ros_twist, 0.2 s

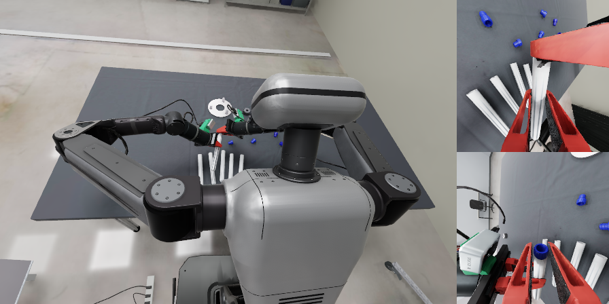R 397 92 158, 34 68 -65, 10 -71 -70, 24. L 339 111 136, 6 -70 -71, -37 -68 63, 18. Camera -110 193 850, 50 -15 -85, -8 -99 13

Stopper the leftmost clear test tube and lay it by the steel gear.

right_twist: {linear: {x: 0.005, y: -0.003, z: 0.004}, angular: {x: 0.01, y: -0.01, z: 0.00}}
right_gripper: {position: 0.043}
left_twist: {linear: {x: -0.010, y: -0.002, z: 0.002}, angular: {x: -0.01, y: 0.02, z: -0.03}}
left_gripper: {position: 0.000}
